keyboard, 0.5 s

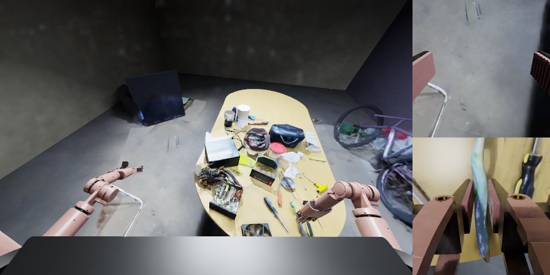R 477 802 238, 0 100 0, 100 0 -8, 13. L -443 725 512, 0 68 73, 100 -2 1, 81. Base. Camera 847, 0 68 73, 100 0 0

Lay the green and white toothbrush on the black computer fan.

R> a74 r42 s26 e13 l1 x13
